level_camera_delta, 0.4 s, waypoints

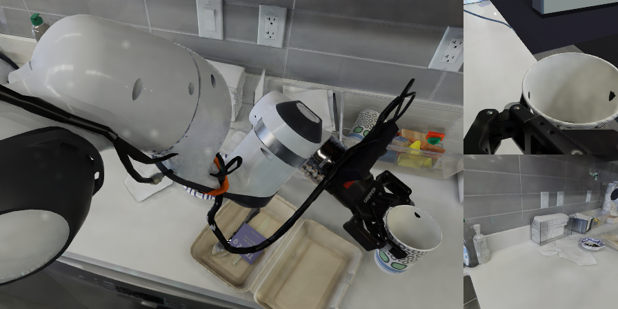R 306 543 280, 73 33 -59, -63 1 -78, 81. Camera 735, 0 76 65, 100 0 0

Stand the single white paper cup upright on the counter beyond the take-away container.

R576561497500496502501
